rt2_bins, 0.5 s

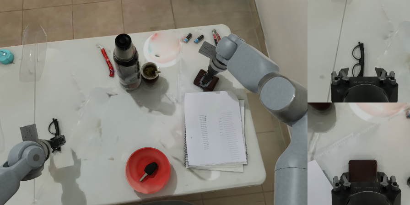R 636 -228 13, 9 13 -99, 81 -58 -1, 68. L 422 390 71, 40 5 -92, 13 -99 1, 72. Camera 142 34 1182, 33 -3 -94, -9 -100 0

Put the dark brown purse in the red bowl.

0 132 132 177 129 129 128 188 128 128 128 128 128 128 74
